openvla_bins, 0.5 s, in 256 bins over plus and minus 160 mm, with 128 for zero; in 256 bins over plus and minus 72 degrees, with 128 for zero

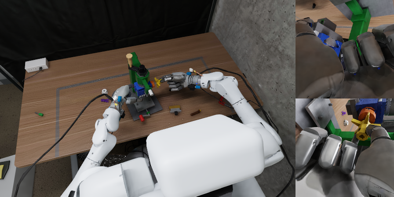R 71 -93 1009, -92 34 -18, 20 3 -98, 18, tips -60 -150 230, -58 -178 232, -30 -144 134, -9 -147 131, 10 -154 122. L -48 -19 1010, 60 18 78, -44 -74 51, 56, tips -67 136 225, -68 208 227, -30 153 127, -9 155 124, 10 161 115. Camera 993, 0 -54 -84

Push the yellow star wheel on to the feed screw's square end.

120 131 126 128 128 128 0 128 128 128 128 128 128 128 128 128 128 128 128 128 128 128 128 128 128 128 128 128 35 128 128 128 128 128 128 128 128 128 128 128 128 128 128 128
